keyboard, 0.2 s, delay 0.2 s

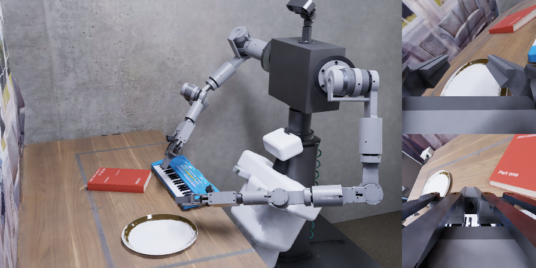R -148 757 1705, -45 67 -60, -42 43 80, 0. L -72 773 1428, -97 16 20, 25 56 79, 67. Camera 878, 0 34 94, 100 0 0

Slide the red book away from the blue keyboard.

R> a33 f11 s10 i4 q2 j3 L> a16 f4 s15 i6 q7 l8
